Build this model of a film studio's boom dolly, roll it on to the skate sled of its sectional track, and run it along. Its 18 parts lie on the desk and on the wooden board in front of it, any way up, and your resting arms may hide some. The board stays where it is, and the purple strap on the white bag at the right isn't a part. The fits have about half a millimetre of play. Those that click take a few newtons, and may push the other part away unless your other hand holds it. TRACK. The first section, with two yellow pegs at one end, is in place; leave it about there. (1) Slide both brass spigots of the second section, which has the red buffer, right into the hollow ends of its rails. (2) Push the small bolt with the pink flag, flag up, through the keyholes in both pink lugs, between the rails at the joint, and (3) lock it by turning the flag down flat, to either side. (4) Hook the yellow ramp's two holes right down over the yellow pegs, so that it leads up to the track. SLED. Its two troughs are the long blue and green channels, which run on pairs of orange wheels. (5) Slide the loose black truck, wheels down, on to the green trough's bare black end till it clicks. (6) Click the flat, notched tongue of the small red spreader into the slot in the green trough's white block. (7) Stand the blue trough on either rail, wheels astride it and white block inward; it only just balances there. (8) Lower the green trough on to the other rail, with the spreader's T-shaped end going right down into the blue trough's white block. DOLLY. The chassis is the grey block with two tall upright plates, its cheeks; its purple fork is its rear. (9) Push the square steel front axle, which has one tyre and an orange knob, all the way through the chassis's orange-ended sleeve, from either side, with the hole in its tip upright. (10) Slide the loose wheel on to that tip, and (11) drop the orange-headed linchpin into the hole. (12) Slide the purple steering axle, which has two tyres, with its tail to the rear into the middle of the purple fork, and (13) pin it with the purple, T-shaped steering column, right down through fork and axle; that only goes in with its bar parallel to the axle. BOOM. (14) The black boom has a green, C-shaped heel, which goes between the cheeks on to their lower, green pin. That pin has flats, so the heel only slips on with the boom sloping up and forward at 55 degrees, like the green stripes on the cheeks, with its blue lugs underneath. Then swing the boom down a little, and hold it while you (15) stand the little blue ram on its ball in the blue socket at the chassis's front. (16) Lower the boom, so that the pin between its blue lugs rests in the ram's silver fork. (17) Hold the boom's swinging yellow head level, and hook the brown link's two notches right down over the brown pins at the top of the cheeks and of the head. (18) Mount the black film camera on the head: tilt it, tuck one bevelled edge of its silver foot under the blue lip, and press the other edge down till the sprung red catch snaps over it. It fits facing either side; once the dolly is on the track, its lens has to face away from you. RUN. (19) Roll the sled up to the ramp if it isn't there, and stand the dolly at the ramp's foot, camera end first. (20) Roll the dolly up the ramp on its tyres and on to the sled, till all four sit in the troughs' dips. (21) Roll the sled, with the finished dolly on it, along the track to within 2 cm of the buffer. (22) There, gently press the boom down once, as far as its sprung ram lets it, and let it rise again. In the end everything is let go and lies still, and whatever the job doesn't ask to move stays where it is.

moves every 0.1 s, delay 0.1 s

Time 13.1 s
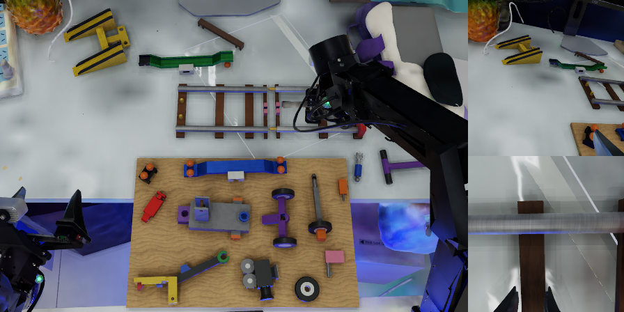C568 R543710356499593536600501500016 L431681308517520597597478488088

R493501500
R493501499
R493501500
R493500500
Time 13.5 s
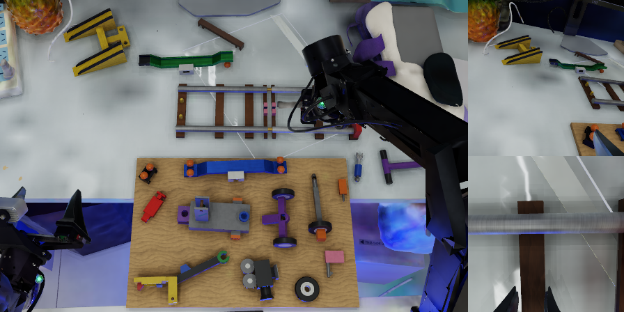C568 R541710356500594535600501499016 L431681308517520597597478488088

R494500500
R496500500
R497500500
R498500500
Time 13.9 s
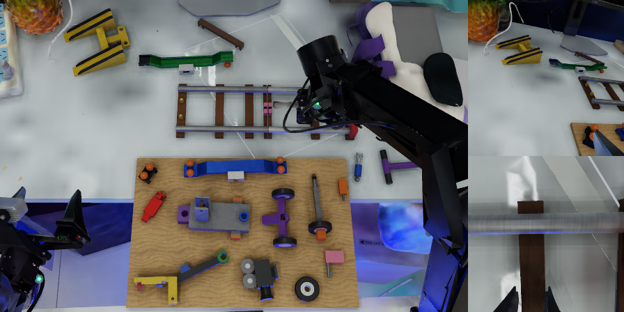C568 R539710355500594535600501499016 L431681308517520597597478488088

hold
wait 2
R498500500
R497500500
R497500500500499501490
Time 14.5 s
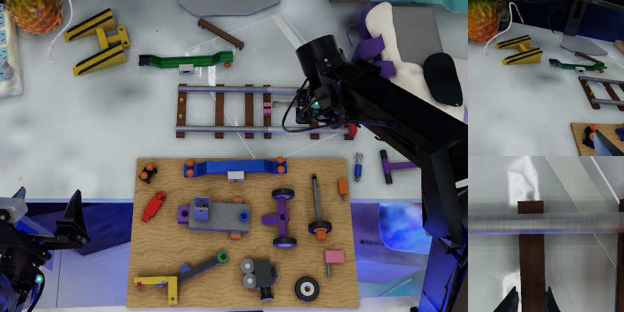C568 R539710356500594535600501499016 L431681308517520597597478488088

R497500501
R497500501
R497500500
R497500500
R497500500
R497500501
R498500501
R498500500
R498500500
R498500500
R498500500
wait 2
R499500500500499500514
R499500500500500500510
R499500500500500500508
R503501499
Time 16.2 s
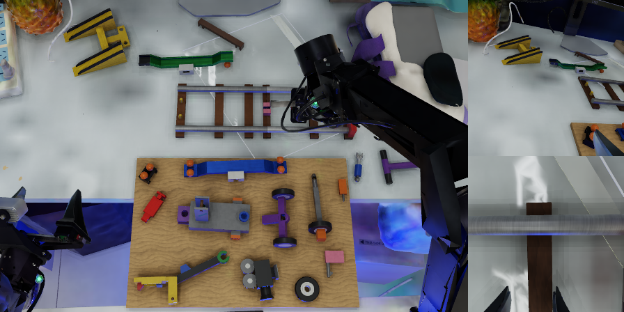C568 R538710356498593536600503500026 L431681308517520597597478488088

R503501499
R503501499
R503498497
R503495496
R503486492
R503479489
R504481485497505501500
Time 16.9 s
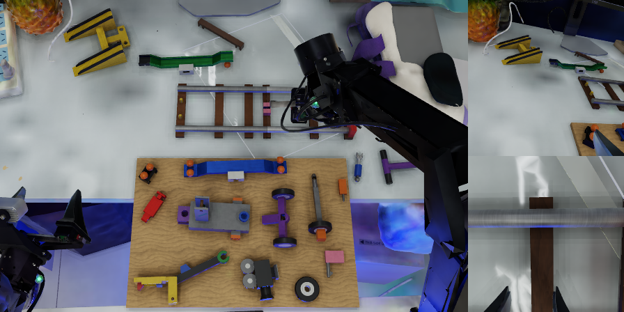C568 R537707354498593536600502500026 L431681308517520597597478488088

R506487481495510503500
R506495477492514506500
R506500476491516508500
R507503474491517508500
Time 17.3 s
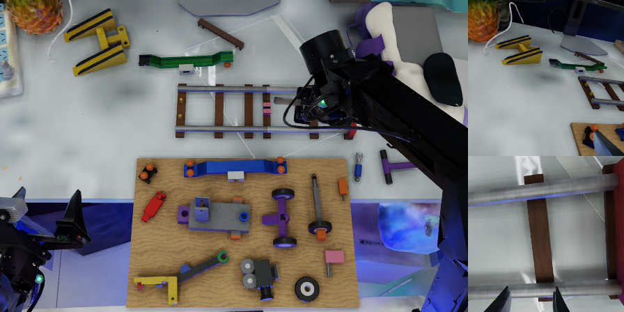C568 R538702349496595531599508488026 L431681308517520597597478488088

R507502474491518508500
R506501474491518508500
R506501474491518508500
R505502472491518508500
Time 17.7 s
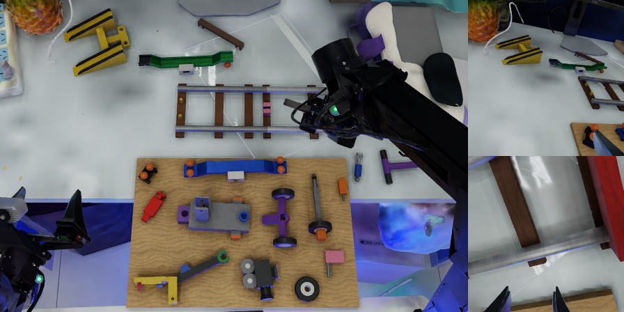C568 R540702341492597523593515467026 L431681308517520597597478488088

R505501472492519508500
R505502471491519507500
R505502471491518507500
R504502469491518507500
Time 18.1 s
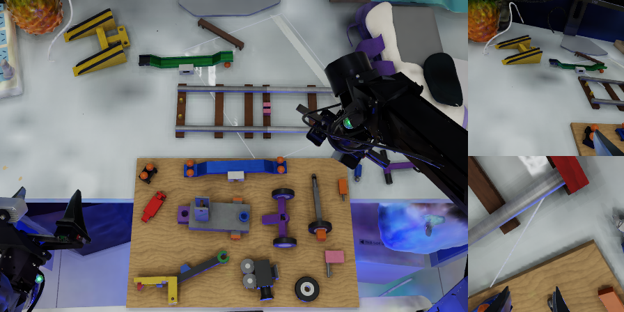C568 R542702331487598516581520445026 L431681308517520597597478488088

R504502469491518507500
R504502469491518507500
R505502469490519507500
R505502468490519507505
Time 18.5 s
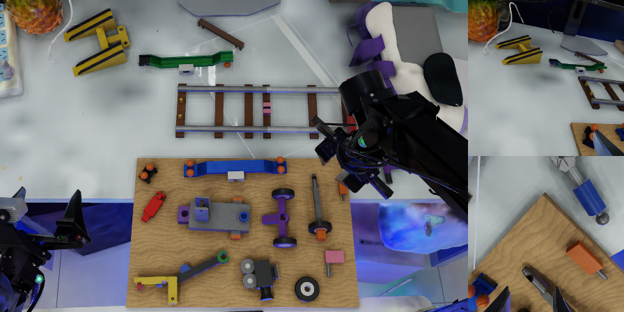C568 R543701321481598510566520427026 L431681308517520597597478488088

R504503467490518507505
R504504466490518507500
R504504466490518507500
R504504466490518507500
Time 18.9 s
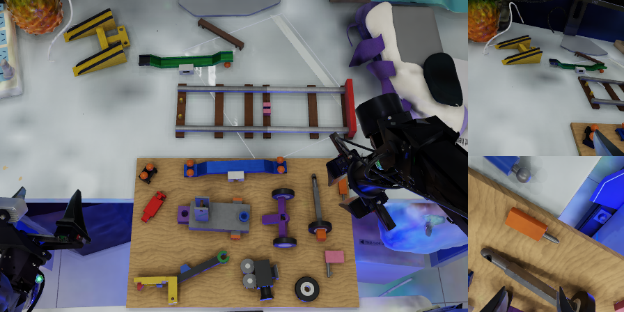C568 R545702311474596505546517413030 L431681308517520597597478488088

R504504466490518507500
R504504465490518507500
R503504468491516507500
R502504476493511505500
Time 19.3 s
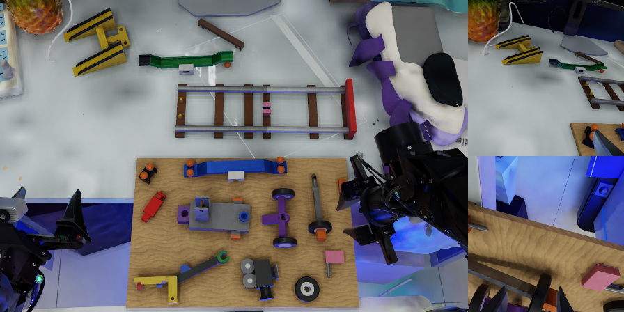C568 R546702299466594503525512404030 L431681308517520597597478488088

R502504480494509504500
R502504481494509504500
R502504481494509503500
R502503484494507503500
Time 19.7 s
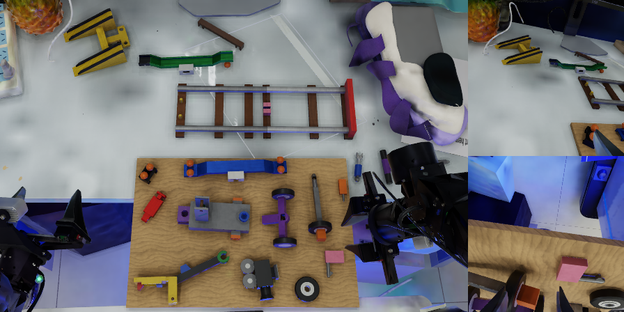C568 R547703293461592503512508401030 L431681308517520597597478488088

R502503486494506502500
R502503486495505502500
R501504486495505502500
R501504487495505502500
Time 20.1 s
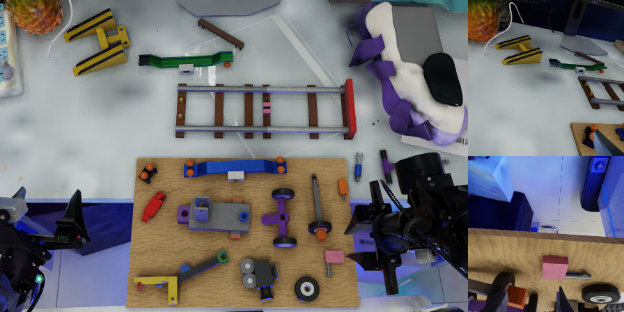C568 R548703290459591503505506400030 L431681308517520597597478488088

R501503488495505502500
R501502490496503501500
R500503492497501501500
R500503494497501501500
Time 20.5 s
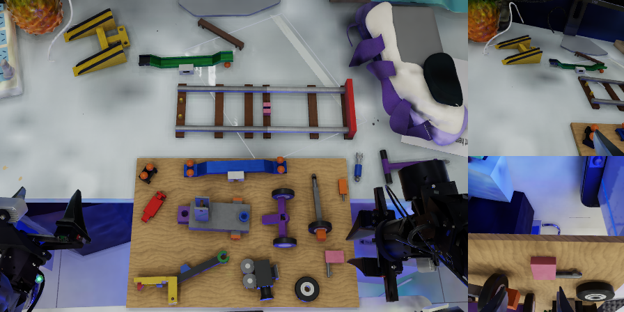C568 R548704288458591503501504400030 L431681308517520597597478488088

R500502495
R501502495
R501502495
R500502495
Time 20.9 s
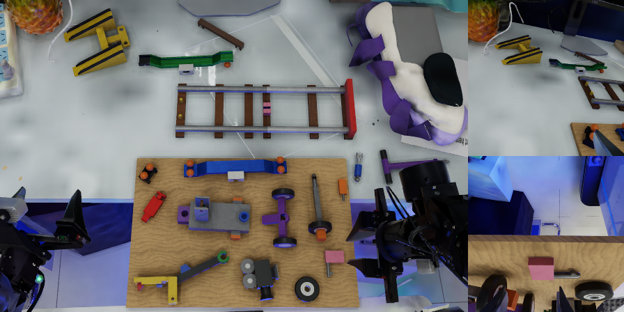C568 R548704288457590502500503400030 L431681308517520597597478488088

R500501497
hold
hold
hold
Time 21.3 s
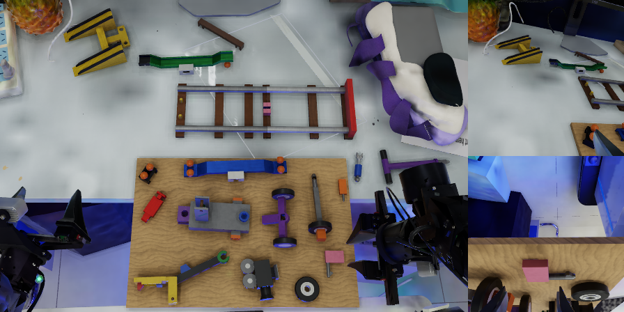C568 R548704287457590501500501400030 L431681308517520597597478488088

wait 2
R498504501501500500500
R496508501502500500500
R497506502
R498504504
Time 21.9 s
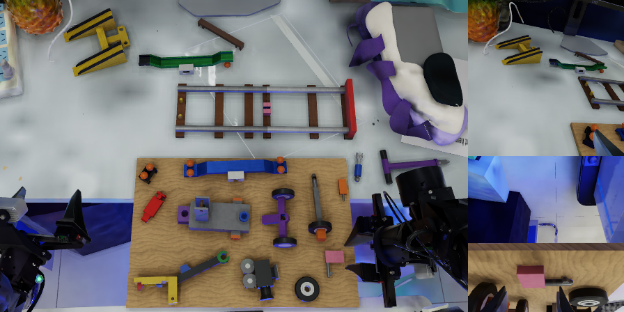C568 R547706286457590501500501400030 L431681308517520597597478488088

R497505503
R497507503
R497507503502501499500
R498507503
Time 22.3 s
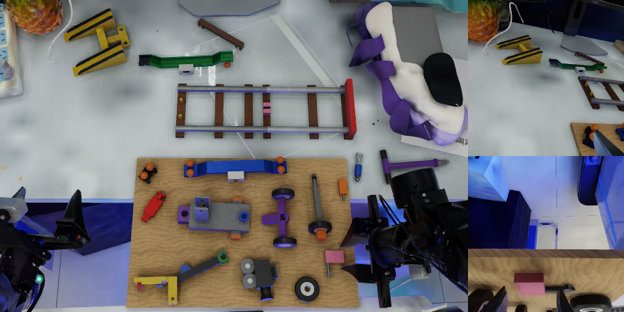C568 R546708286456590502501502400030 L431681308517520597597478488088

R499506503
R500504503501501499469
R501503503501500499469
R503502505502500498481
